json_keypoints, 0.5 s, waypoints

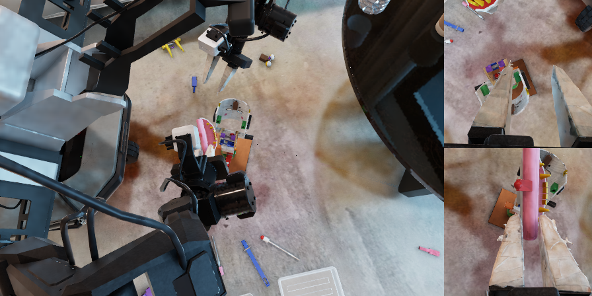R 262 -96 367, 8 79 -60, 95 12 28, 13. L 279 70 379, -39 -60 -70, -80 59 -5, 38. Camera 298 -308 987, 0 33 -94, 100 0 0
{"right": {"points": [252.3, -191.0, 439.4, 245.9, -97.6, 362.5, 277.2, -93.7, 371.7]}, "left": {"points": [326.0, 141.9, 463.1, 255.5, 87.6, 377.6, 302.3, 53.1, 380.7]}}

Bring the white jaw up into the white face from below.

{"right": {"points": [255.3, -142.2, 448.5, 247.8, -56.4, 364.4, 260.1, -46.0, 376.3]}, "left": {"points": [319.0, 131.6, 451.2, 246.3, 78.7, 366.5, 292.9, 43.8, 368.4]}}
